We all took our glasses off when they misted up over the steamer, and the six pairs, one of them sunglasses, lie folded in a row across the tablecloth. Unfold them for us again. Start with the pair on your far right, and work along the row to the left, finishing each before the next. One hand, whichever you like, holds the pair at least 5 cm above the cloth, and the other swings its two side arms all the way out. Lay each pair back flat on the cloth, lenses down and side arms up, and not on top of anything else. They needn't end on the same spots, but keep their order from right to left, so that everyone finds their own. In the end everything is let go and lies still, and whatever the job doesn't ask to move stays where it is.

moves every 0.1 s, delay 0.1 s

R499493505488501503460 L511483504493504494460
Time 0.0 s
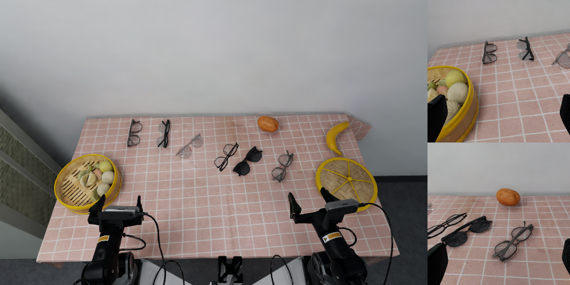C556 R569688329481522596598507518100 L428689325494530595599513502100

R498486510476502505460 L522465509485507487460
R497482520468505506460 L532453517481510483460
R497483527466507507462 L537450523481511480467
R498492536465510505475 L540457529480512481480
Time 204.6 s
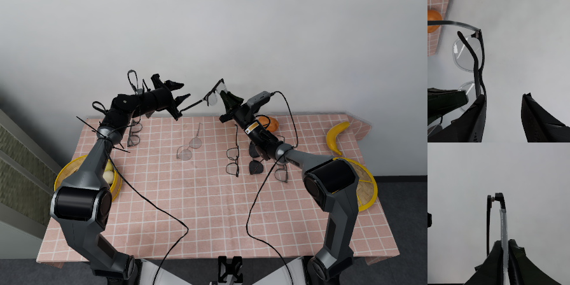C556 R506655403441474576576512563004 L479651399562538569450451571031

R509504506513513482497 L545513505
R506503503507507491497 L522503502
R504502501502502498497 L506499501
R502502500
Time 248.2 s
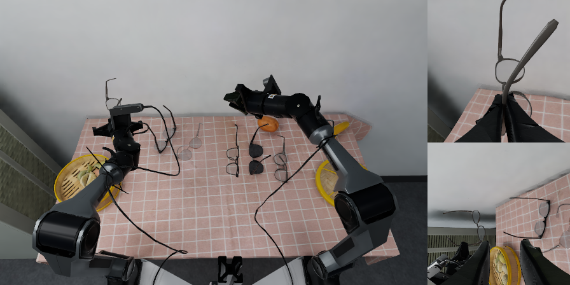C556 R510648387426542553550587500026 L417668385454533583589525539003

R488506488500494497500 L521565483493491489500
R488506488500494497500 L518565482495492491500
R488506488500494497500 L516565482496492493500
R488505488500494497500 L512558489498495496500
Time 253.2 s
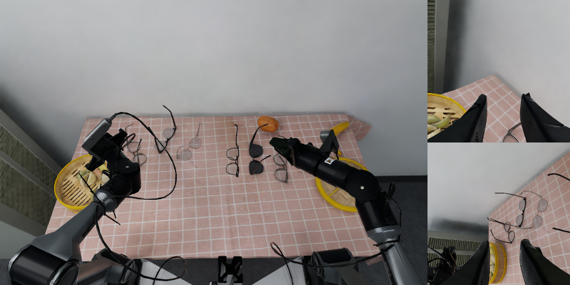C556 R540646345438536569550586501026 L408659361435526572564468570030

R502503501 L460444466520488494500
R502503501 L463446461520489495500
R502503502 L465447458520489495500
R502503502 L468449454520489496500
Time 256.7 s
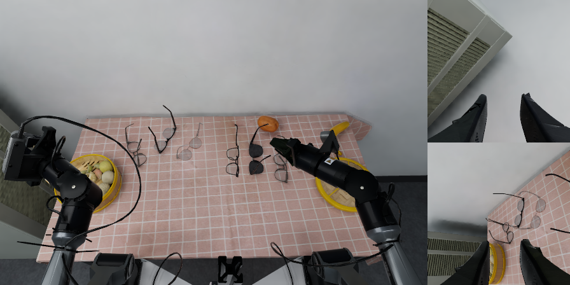C556 R540647345438537570551586500026 L385626335419503559542433561030

done
